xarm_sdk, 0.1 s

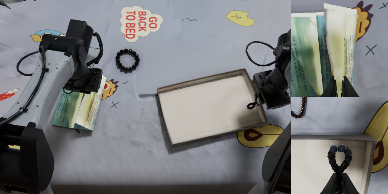R 339 -335 122, 2 -1 -100, -97 -23 -2, 7. L 377 167 128, 13 -2 -99, -18 -98 0, 8. Camera -1 2 873, 43 -1 -91, 0 -100 0
right.set_servo_cartesian([339.2, -335.4, 122.3, -178.8, -0.7, -76.6])
right.set_gripper_position(65)
left.set_servo_cartesian([377.1, 166.8, 128.0, 180.0, -7.4, -10.2])
left.set_gripper_position(72)

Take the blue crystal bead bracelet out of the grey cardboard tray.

right.set_servo_cartesian([344.5, -361.6, 111.9, -180.2, 0.6, -75.0])
right.set_gripper_position(0)
left.set_servo_cartesian([378.6, 162.6, 147.4, 180.2, -8.5, -9.4])
left.set_gripper_position(0)
